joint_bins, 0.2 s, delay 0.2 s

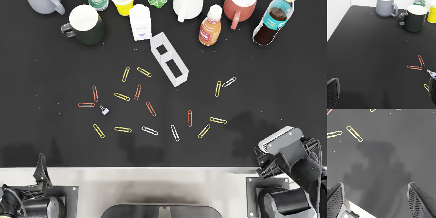R joints 8 31 -31 4 63 -24, 141 -268 144, 52 17 -84, 49 -86 13, 67. L joints 0 0 -30 2 63 -5, 108 314 202, 86 6 -51, 9 -100 3, 99. Camera 54 -5 893, 24 -1 -97, -3 -100 0

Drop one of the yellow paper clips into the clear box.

131 152 122 134 125 111 135 128 128 128 128 128 128 255
